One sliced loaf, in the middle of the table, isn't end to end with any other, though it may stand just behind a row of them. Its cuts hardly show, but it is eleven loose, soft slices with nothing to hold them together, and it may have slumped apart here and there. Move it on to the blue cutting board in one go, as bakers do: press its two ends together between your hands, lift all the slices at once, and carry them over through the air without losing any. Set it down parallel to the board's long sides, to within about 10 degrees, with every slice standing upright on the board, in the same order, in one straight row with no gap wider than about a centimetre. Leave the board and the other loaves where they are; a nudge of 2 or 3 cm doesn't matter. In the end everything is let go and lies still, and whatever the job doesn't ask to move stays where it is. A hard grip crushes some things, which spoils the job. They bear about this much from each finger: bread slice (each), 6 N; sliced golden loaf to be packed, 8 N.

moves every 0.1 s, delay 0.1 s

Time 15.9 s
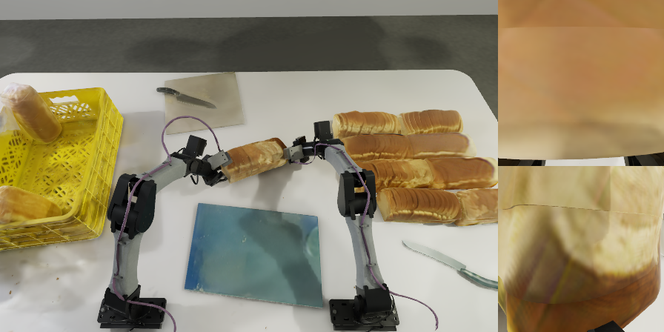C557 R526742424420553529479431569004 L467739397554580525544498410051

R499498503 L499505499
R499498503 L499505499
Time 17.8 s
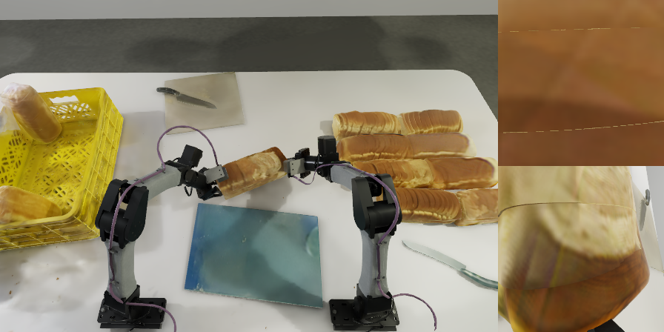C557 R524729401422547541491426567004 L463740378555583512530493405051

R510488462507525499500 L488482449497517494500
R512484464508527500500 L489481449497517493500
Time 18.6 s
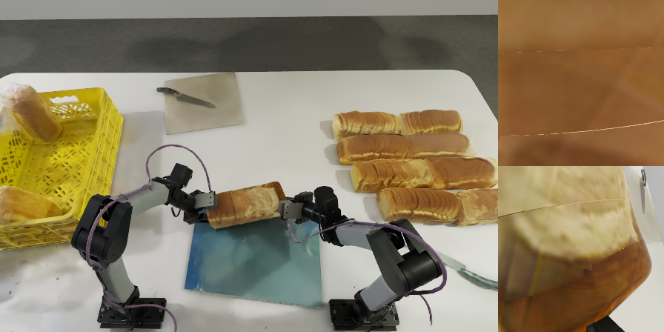C557 R521726360436547560511428568004 L456738351556583495505490401051

R511473475510531512500 L497490446493516492500
R508473480511529514500 L499493450493515492500
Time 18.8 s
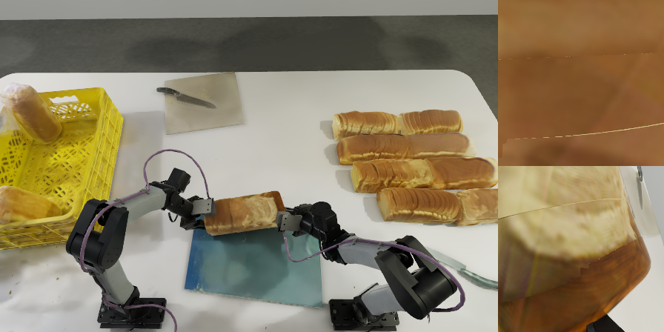C557 R520725350439546565517428567004 L455738345556582491499491400051

R508485491510524512500 L502501457493512492500
R506495498509519510500 L503508462492510492500
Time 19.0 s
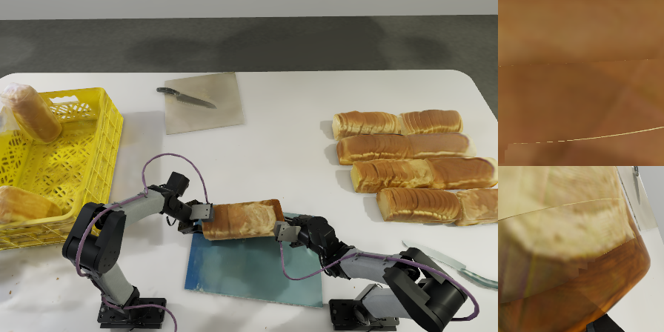C557 R519725343443545568523428566004 L454738342556582490494492400051

R508498508509515508500 L503512464490508493500
R508497514509512506500 L501513463487507495500
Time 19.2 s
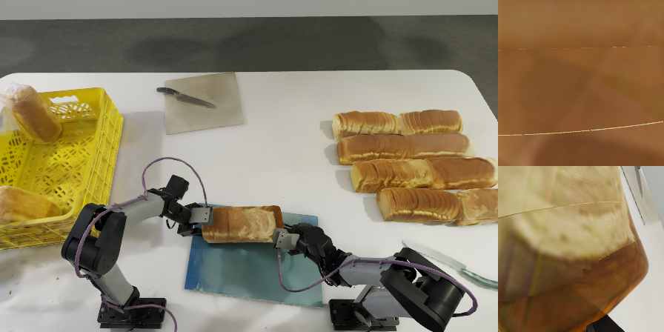C557 R519730338446547569525430567004 L454740341556582491492494400051

R517496517508513503500 L493515462484506500500
R524498517507514499500 L483519459481504505500
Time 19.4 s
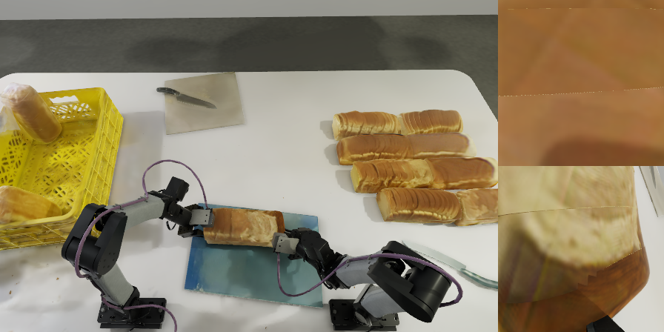C557 R520735337448551568523431569004 L454741340557582492491496401051

R534500515506516496500 L472520456479502509500
R544505514504518492500 L462521454476501513500
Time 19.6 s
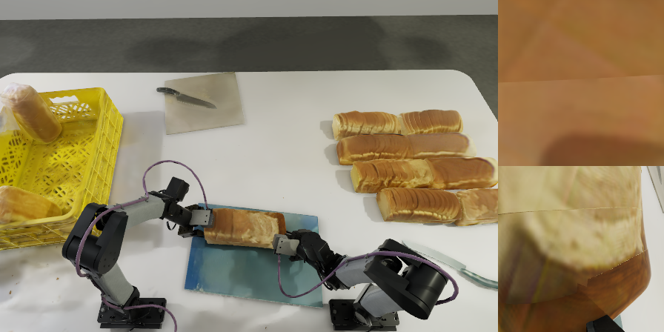C557 R521737336449553568522432570004 L454742340557582491489497401051

R555514508498519488500 L454519452475500515500
R564522502493519483500 L448516453474498517500
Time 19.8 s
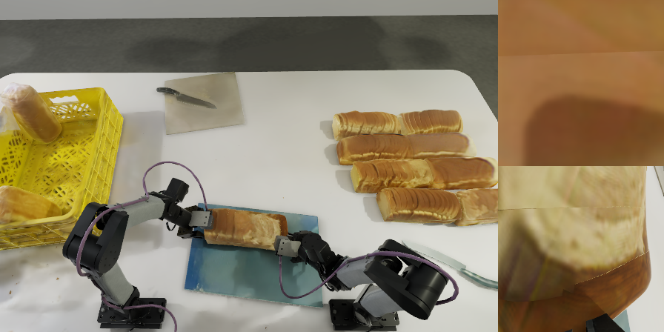C557 R523738335450555567521433571004 L454742339557582489487496401051

R561513500489517485500 L449499458476498515500
R557506499485515486500 L450485462478498514500
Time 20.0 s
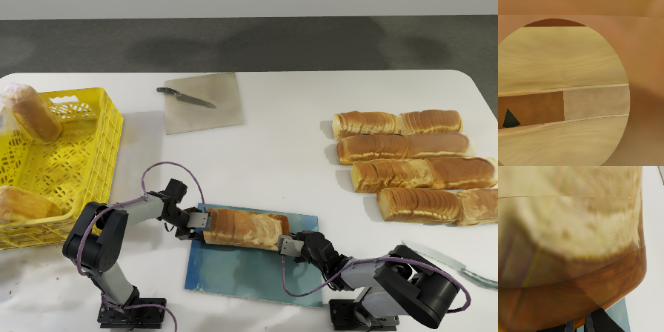C557 R526738334451558566522435573004 L452743337556581486486492401051

R549475511490516492500 L454467471483497512500
R541449524497517496500 L461451484489497510500
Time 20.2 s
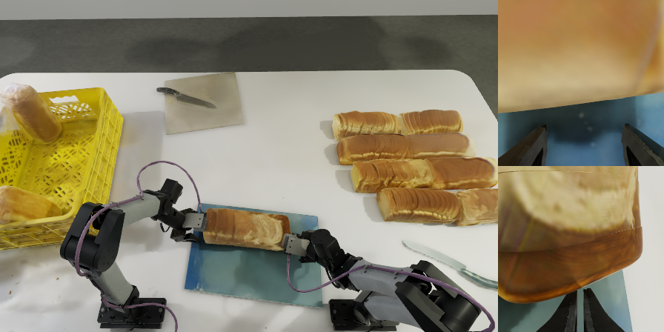C557 R530735334452561563523439576004 L448740335556581483487488402051

R538466521498516494500 L466463484490497510500
R538497512496515490500 L469484476486498511500
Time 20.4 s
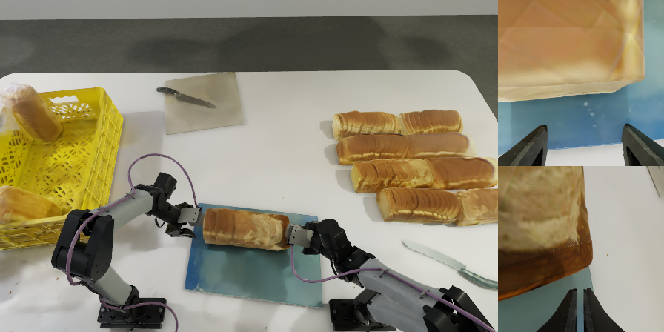C557 R530721338449556565528439574004 L447731339557581487488493401051

R538527505493515486500 L469504467482498512500
R538529506495516486500 L470510467481498512500
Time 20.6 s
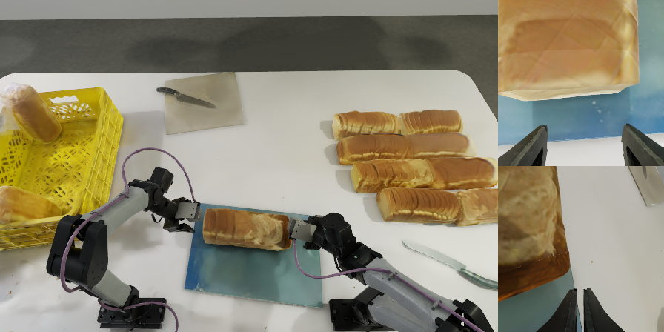C557 R530718338448557564528441576004 L446727339557581488488495401051

R536519511499516488500 L471509470483497512500
R536515514501516489500 L472509472483497512500
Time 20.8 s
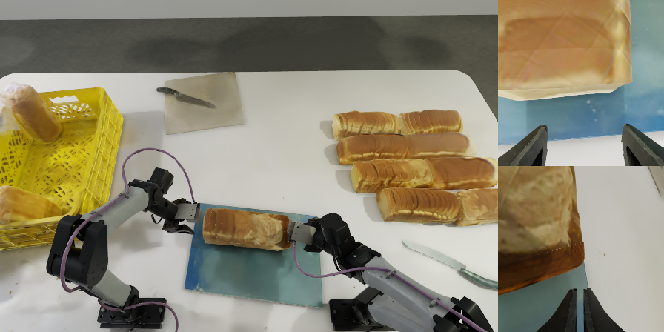C557 R531721337450561561527443578004 L446727338557581487487493401051

R533513513502515489500 L474509472484497511500
R527510511502513490500 L480508473486499509500
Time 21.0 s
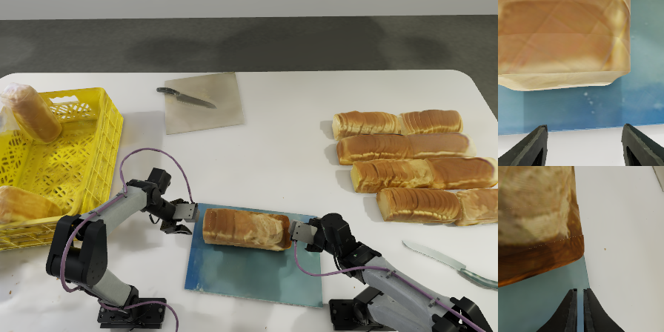C557 R533722337453563562528444578004 L443728338555583486490491401051

R520505509503511492500 L486506474487500507500
R515500509503509494500 L491503477488500505500
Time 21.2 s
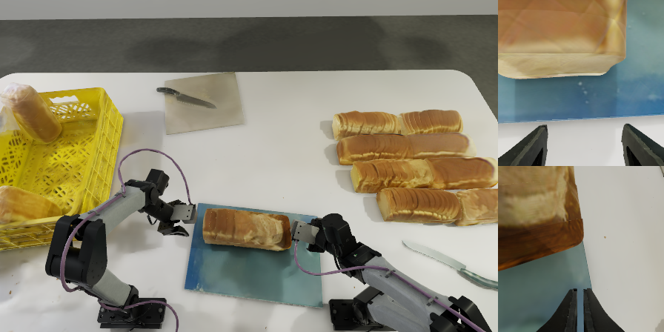C557 R536724338457564563528443577004 L441729337552584484491487401051

R512499507503507496500 L494501482490500503500
R509499506503505497500 L497500486493500502500
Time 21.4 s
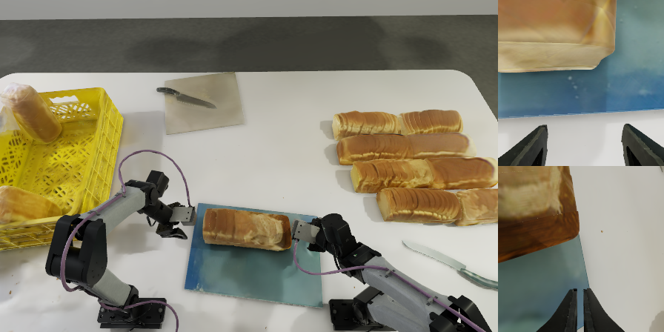C557 R537724339460565565529442576004 L440729334550584481491483402051

R506499504502504498500 L498499491495500501500
R503498503 L500499495
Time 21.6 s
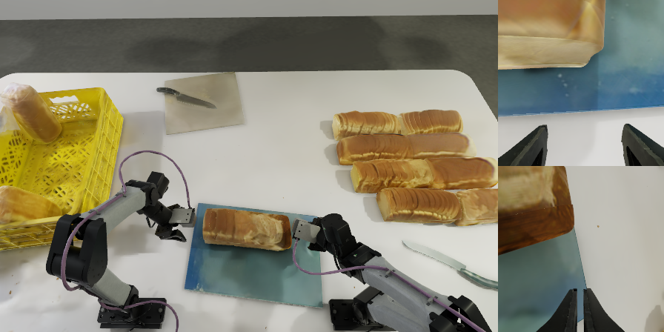C557 R539725339463565567530441575004 L439730332549584478491480403051

R501497502 L501499498
R499498501
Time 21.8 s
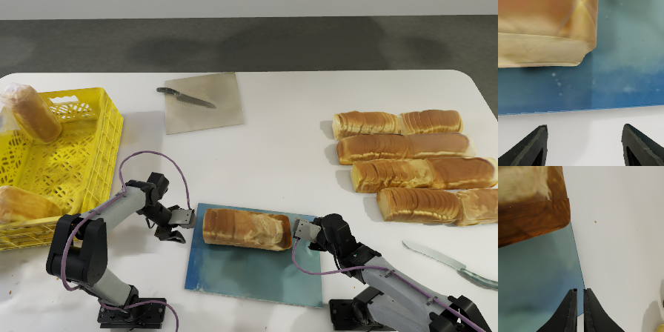C557 R540725340465565568531440574004 L439729331549584476491478403051

R498498501
R498498500
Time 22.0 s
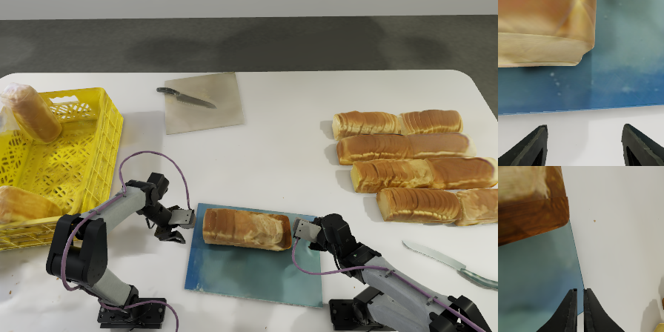C557 R540725340465565568531439573004 L439729331549584476491477403051

R498498501
R498498501
R498498501
R499498500
R499499500
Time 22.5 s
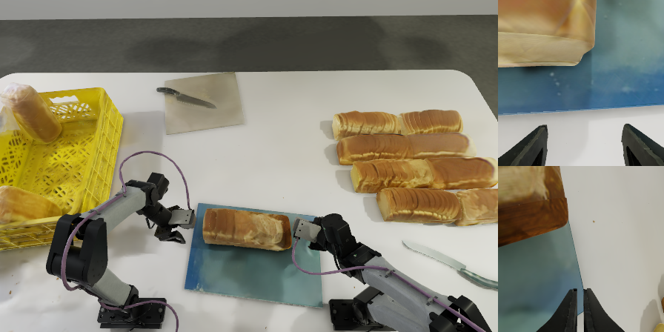C557 R540724340465564568531439573004 L439729331549584476491477403051

hold
R499499500500500501540 L501499501501500499539
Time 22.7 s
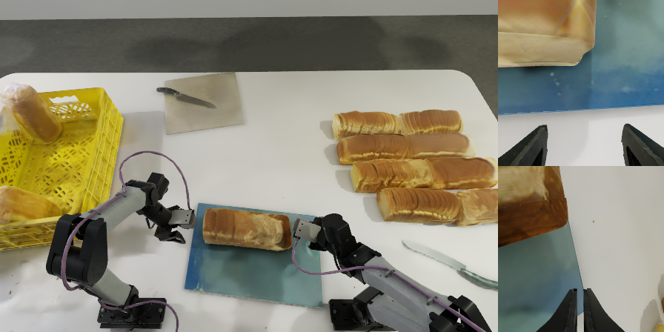C557 R540724340465564568531439573004 L439729331549584476491477403051

R500499500500500501540 L501499502501500499539
R500499500500500500540 L501499501501500499521
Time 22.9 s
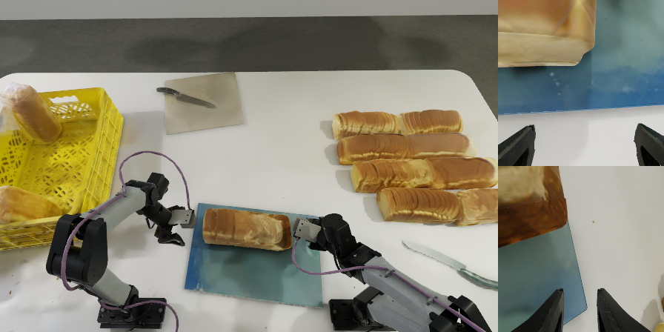C557 R540724340465564568531439573033 L439729331549584476491477403078

R499499500500499500540
R499499500500499500537
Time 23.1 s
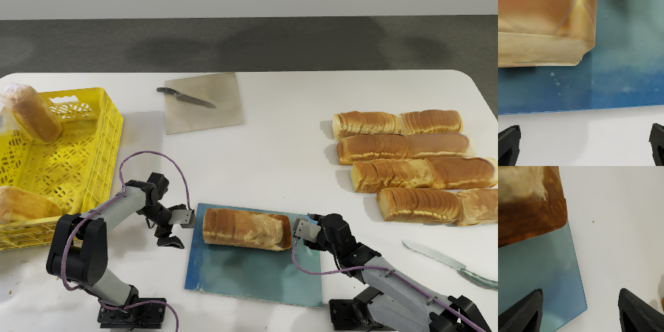C557 R540724340465564568531439573062 L439730331549584476491477403088

R500499500500499500517
hold
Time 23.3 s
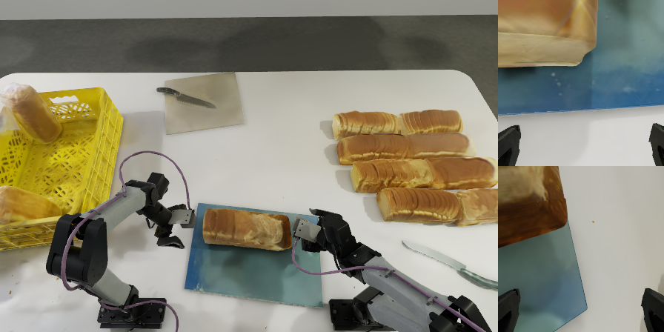C557 R540724340465564568531439573087 L439730331549584476491478403088

hold
hold
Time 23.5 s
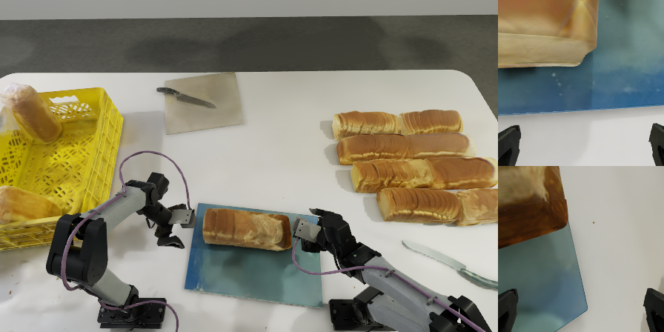C557 R539724340465564568531440573088 L439729331549584476491478403088

hold
hold
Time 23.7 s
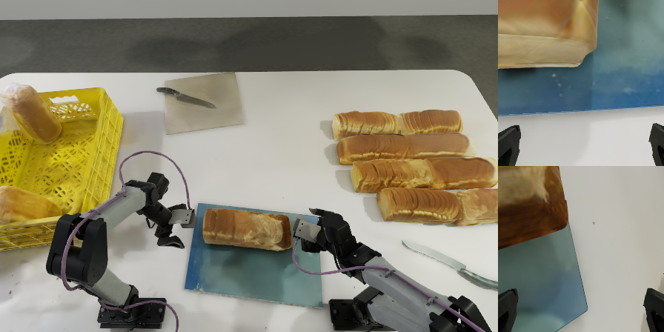C557 R539724340464564568531440573088 L439729331549584476491478403088

hold
hold
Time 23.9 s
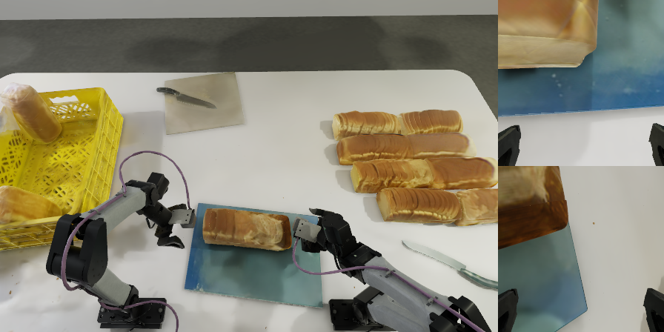C557 R539724340464564568531439573088 L439729331549584476491478403088

hold
hold
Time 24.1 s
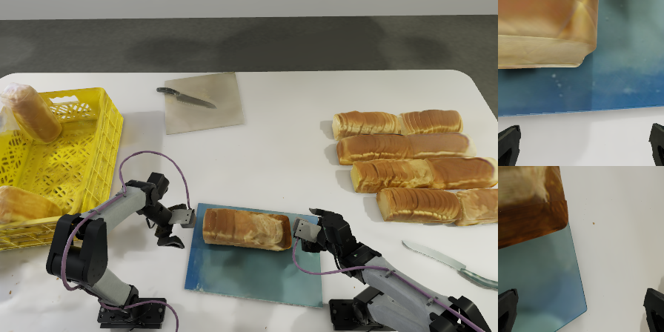C557 R539724340464564568531439573088 L439729331549584476491478403088

hold
hold
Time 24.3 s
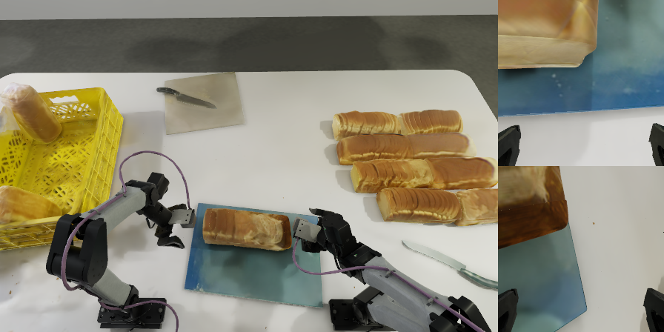C557 R539724340464564568531439573088 L439729331549584476491478403088

hold
hold
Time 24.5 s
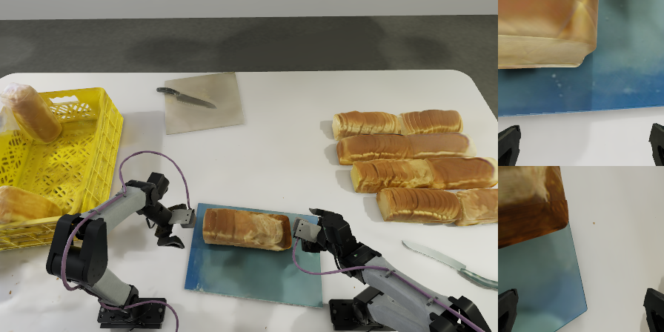C557 R539724340464564568531439573088 L439729331549584476491478403088

hold
hold
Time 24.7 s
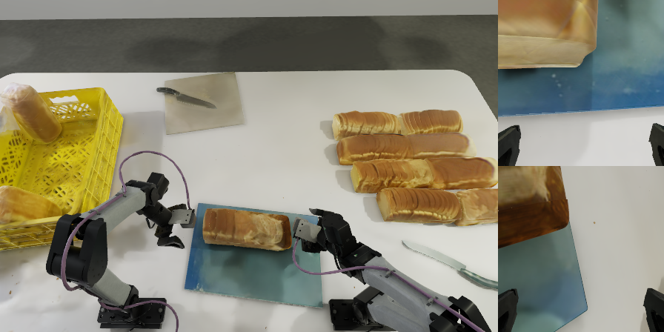C557 R539724340464564568530440574088 L439729331549584476491478403088

hold
hold
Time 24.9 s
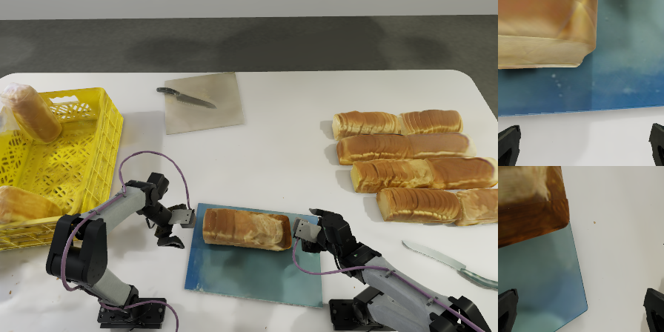C557 R539724340464564568530440574088 L439729331549584477491478403088

hold
hold
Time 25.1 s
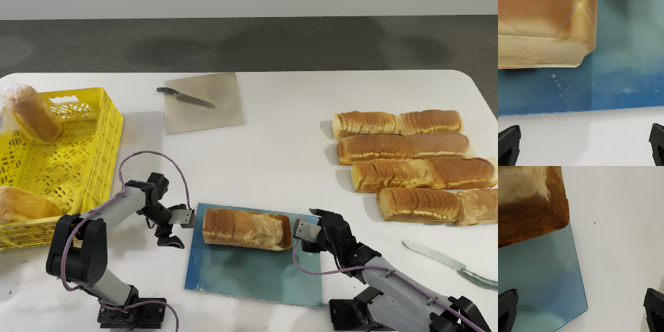C557 R539724340464564568530440574088 L439729331549584477491478403088

done
